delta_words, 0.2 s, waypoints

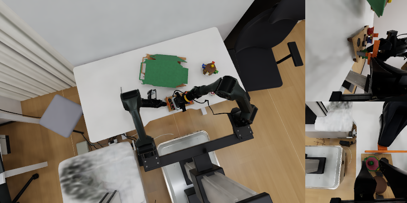R 158 1189 219, -53 82 -23, -35 4 94, 40. L 92 1173 228, 90 44 3, 44 -90 2, 0. Camera 1255, 0 98 21, 100 0 0

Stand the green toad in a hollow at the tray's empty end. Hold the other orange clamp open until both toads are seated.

R right 0 close 7 L right 0 tipaway 0
